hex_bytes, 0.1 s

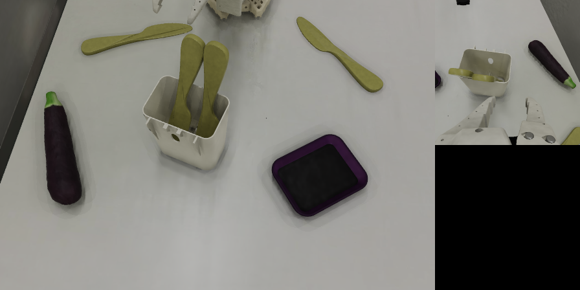R -47 323 319, -28 71 -65, -95 -9 31, 32. Camera 495, -1 90 43, 100 1 0

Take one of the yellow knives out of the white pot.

7D07C486C81792B7F5B6F
